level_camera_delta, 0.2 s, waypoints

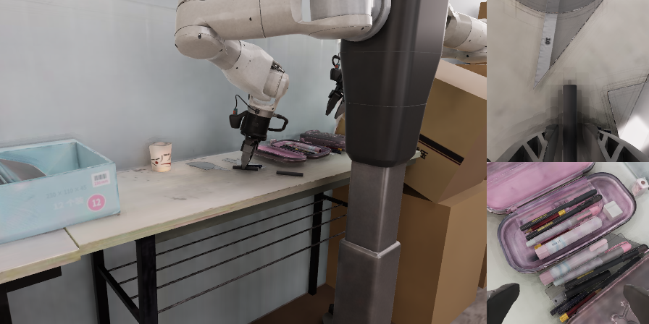R 320 173 1302, -46 89 -7, -14 0 99, 82. L 11 299 1074, -25 97 5, 21 0 98, 19. Camera 315, 0 26 97, 100 -1 0

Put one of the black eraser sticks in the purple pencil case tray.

R500500500 L500502500500500500483
